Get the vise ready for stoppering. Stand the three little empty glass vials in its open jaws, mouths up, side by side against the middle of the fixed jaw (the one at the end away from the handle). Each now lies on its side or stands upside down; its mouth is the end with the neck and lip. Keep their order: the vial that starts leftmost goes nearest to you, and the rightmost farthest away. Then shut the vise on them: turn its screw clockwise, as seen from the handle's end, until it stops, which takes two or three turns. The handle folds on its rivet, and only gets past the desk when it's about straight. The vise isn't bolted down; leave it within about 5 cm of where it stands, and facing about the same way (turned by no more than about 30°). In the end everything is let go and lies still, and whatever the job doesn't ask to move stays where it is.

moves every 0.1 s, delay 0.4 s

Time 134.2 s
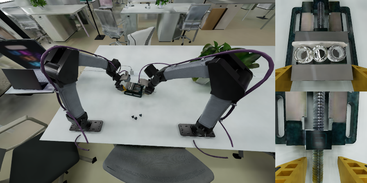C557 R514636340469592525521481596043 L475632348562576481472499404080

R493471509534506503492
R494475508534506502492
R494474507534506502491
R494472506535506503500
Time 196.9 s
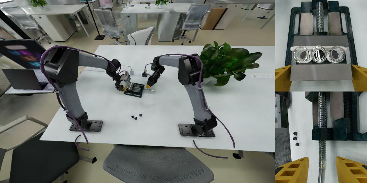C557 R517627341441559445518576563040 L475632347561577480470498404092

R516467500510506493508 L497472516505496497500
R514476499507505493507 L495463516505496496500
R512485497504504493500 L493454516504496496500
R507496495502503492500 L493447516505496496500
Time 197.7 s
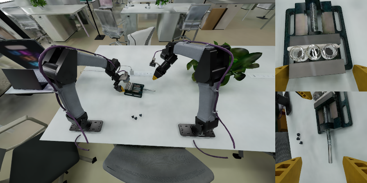C557 R526609346437567462527566570059 L473628346559577477468497405093

R501502493501500493500 L499466524508494495500
R501502493501500493500 L499468525509494495500
R501502493501500494500 L501470526509494494500
R500501495501500495500 L501472526509494494500
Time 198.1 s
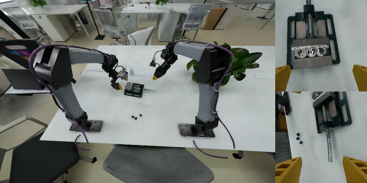C557 R526610346437568461528566570059 L471620344558577474467493406093

R499499498502500497500 L502477525509494495500
R498499499502500498500 L504482525509494495500
R497499498503500498500 L505485525509494495500
R497499499503499498500 L505484526510494495500
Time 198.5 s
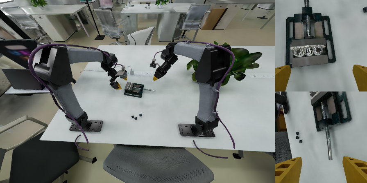C557 R528610345440569461531566569059 L470618343557577472467490406093

R497498499503499499500 L505484526510494495500
R496498500503499499500 L505485526510494495500
R496498500503499499500 L505485526510494495500
R496498500503499499500 L505484526510494495500
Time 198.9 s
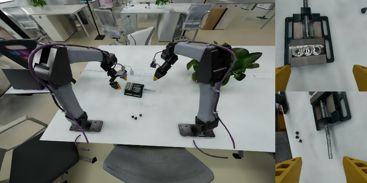C557 R528611345440570461532566568059 L470618342557577471467489406093

R496498500503499499500 L505484526510494495500
R496498500503499499500 L505485526510494495500
R496498500503499500500 L505484526510494495500
R497498501503499500500 L505484526510494495500
R498499502 L505485526510494495500
R499501502 L505485526510494495500
R499501503 L505485526510494495500
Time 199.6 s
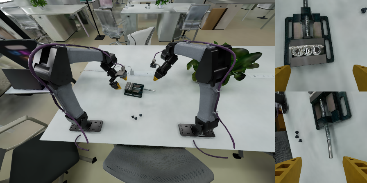C557 R528610344441571461533565568059 L470618342557577471467489406093

R499501502 L505484526510494495500
R499501502 L505484526510494495500
R499501502 L505485526510494495500
R498501502 L505485526510494495500
R498501502 L505485526510494495500
R499501502 L505485526510494495500
L505485526510494495500
L505485525510495495500
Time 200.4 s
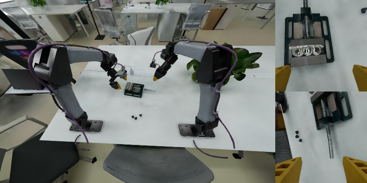C557 R527610344441571461532565569059 L470618342557577471467489406093

L505488521509497496500
L504493514507498497500
L503498510505499498500
L503499508504499498500
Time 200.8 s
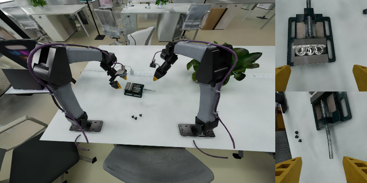C557 R527610345441571461532564569059 L470616345559577475470493405093

L503499508504500498500
L503499507504500498500
L502499507504500498500
L502499507504500498500
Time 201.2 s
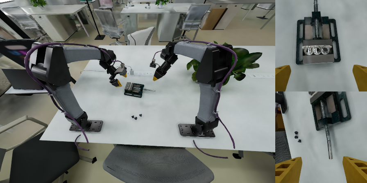C557 R527610345441571462532564570059 L470614347560577478471495404093

L502499507504500498500
L502499507504500498500
L502500507504500498500
L502500506503500499500
L501500505
L501500503
L501500503
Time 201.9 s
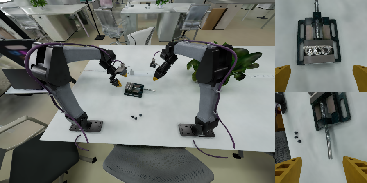C557 R527610345441571462532564570059 L471614347561576479471497404093

L501500503
L501500503
L501500503
L501500503
L501500503
L501500502
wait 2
